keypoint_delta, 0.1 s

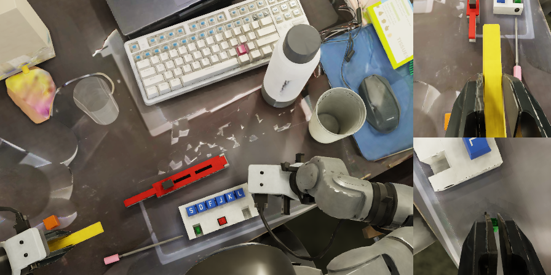R 125 955 102, -33 94 0, 4 1 100, 6. L -235 881 3, 73 61 31, 40 -2 -92, 18. Camera 984, 0 98 20, 100 0 0

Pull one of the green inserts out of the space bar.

R500502500499500486500500513 L500500500494500513506500487
